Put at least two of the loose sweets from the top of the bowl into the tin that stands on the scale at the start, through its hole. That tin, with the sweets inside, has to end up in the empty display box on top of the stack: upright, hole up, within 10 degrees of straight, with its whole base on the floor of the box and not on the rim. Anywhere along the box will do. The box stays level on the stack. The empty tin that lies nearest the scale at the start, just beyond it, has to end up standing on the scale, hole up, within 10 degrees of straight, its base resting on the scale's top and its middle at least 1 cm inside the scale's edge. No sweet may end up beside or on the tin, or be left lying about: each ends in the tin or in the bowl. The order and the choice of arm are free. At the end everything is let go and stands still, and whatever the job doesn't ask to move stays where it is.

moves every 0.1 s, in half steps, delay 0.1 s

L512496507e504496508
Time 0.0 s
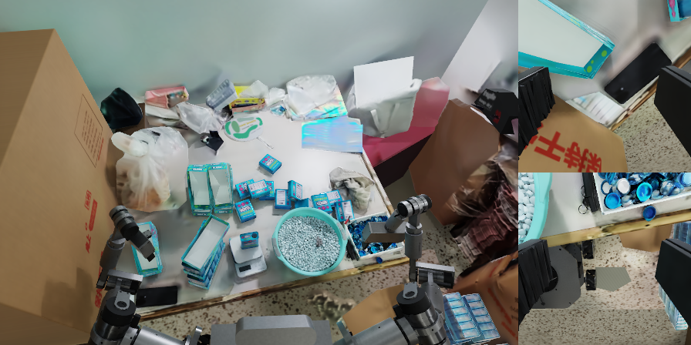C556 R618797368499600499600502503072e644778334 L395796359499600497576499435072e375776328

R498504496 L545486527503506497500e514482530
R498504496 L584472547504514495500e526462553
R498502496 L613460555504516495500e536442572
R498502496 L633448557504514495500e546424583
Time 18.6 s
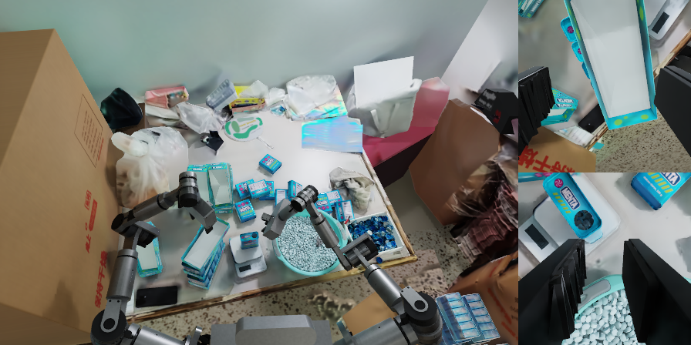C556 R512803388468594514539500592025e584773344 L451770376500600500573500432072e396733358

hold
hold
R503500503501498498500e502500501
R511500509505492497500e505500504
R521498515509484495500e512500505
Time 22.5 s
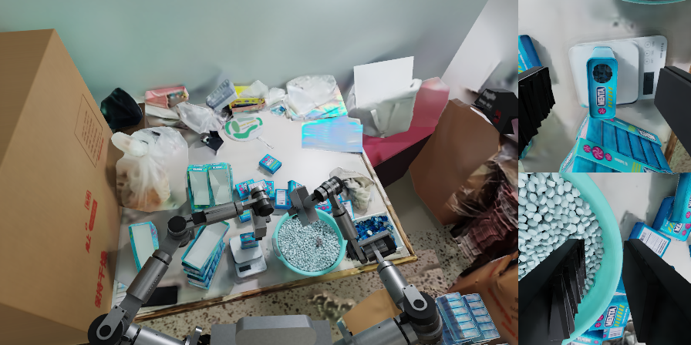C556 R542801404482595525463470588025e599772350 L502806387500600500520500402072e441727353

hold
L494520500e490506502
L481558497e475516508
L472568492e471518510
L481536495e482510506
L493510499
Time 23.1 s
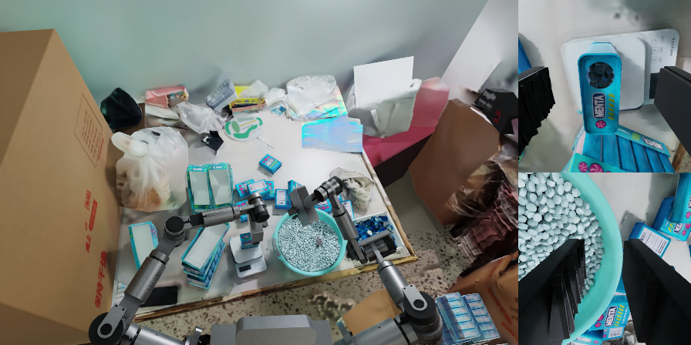C556 R542801404482595525463470588025e599772350 L499816386499600500519500402072e438729354

hold
hold
hold
L502512501500500500490
L500524503500500500490
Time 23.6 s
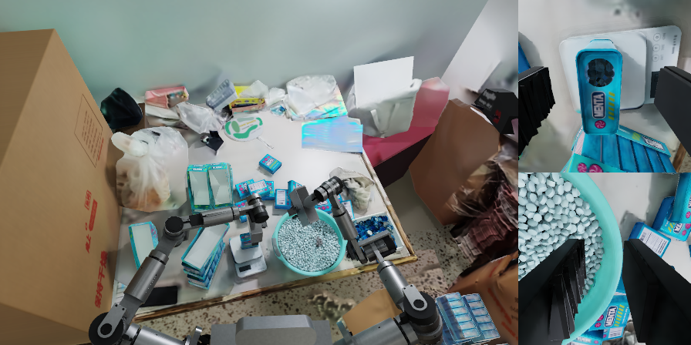C556 R542801404482595525463470588025e599772350 L499816387500600500520500402066e438730354

L500528503
L500528503
L500518503
L500518500
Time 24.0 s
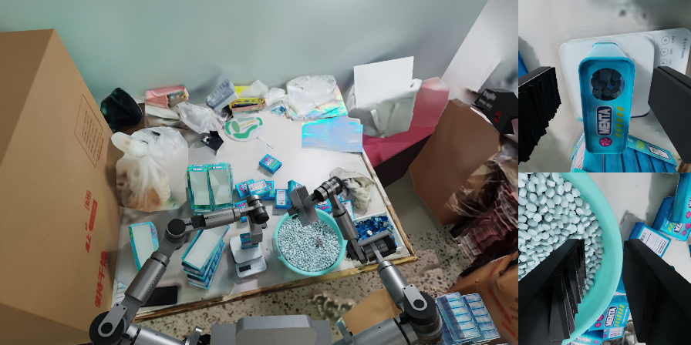C556 R542801404482595525463470588025e599772350 L499822387500600500520500402063e439733353

L500524500
L500528500
L500524500
L498514499500500500465
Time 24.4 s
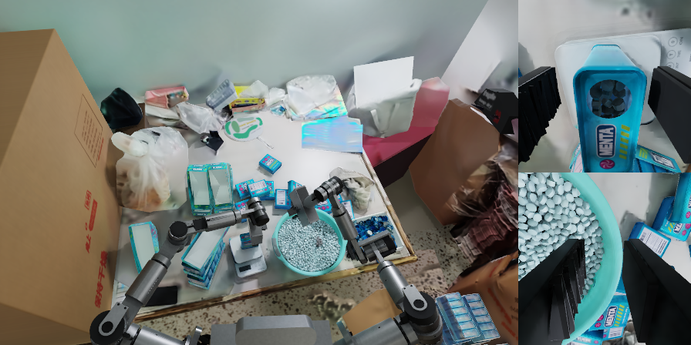C556 R542801404482595525463470588025e599772350 L499826387500600500520500402063e440735352

L498504499500500500465
L500500500500500500489
L500500500500500500495
L500500500500500500495
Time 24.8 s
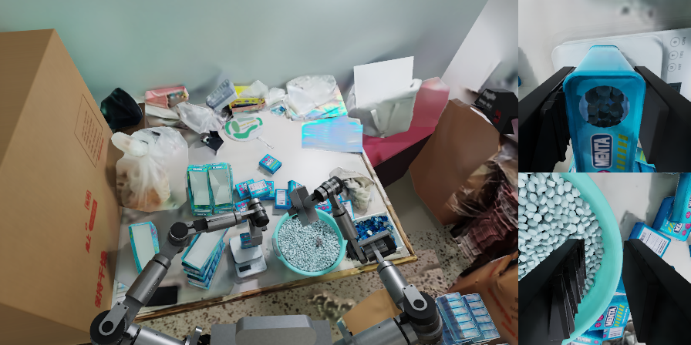C556 R542801404482595525463470588025e599772350 L499827387500600500520500402033e439735353

L500500500500500500495
L500470500500500500505
L500440500
L487412494500484497500
L469398487501468498500
L466390490500464500500
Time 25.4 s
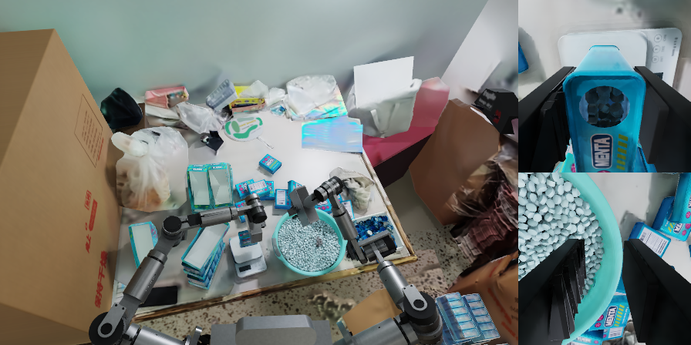C556 R542801404482595525463470588025e599772350 L497814385500600499528500404033e435728355

L472388490500464500500
L474388491501464498500
L474390491501466498500
L474388491501466498500
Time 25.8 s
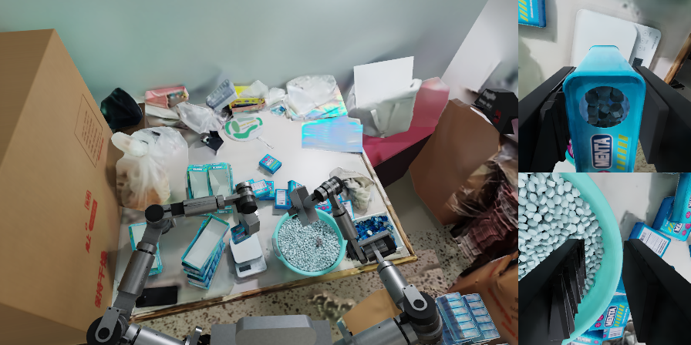C556 R542801404482595525463470588025e599772350 L490791383500600499554500416033e425715358

L475388489501464498500
L487436494500480500500
L497482500
hold
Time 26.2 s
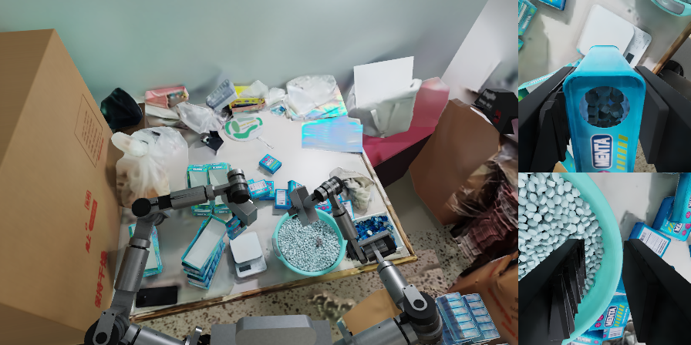C556 R542801404482595525463470588025e599772350 L486773381501600500569500428033e420705357

hold
hold
hold
hold
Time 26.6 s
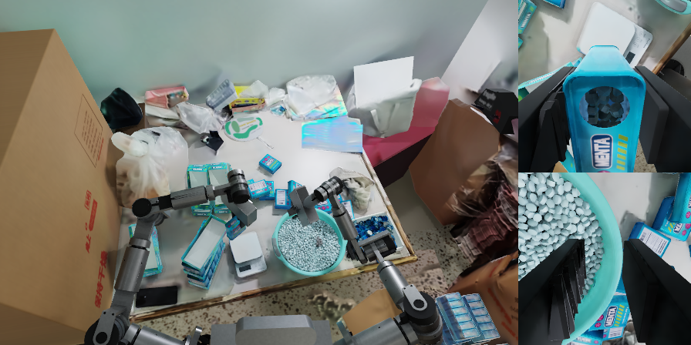C556 R542801404482595525463470588025e599772350 L486774381500600499569500428033e419706357

L494500498e492500501
L474500491500494500500e469500503
L447498482498488499500e438500505
L425498474498484499500e412500502
L410500464500482500500e399502496
